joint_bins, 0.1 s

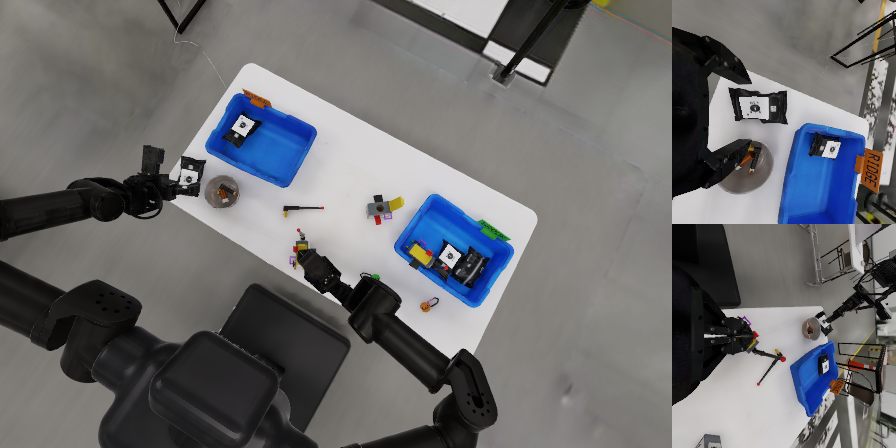R joints 113 -132 -81 -124 -60 29 -4, 312 54 120, 15 69 -70, 98 -22 0, 0. L joints -27 100 -71 -112 111 7 22, 318 521 71, 43 14 -89, 30 -95 0, 98. Camera 292 -82 1152, 15 9 -98, 52 -85 0

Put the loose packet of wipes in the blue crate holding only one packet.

128 128 128 128 128 128 128 0 128 128 127 129 128 126 128 239
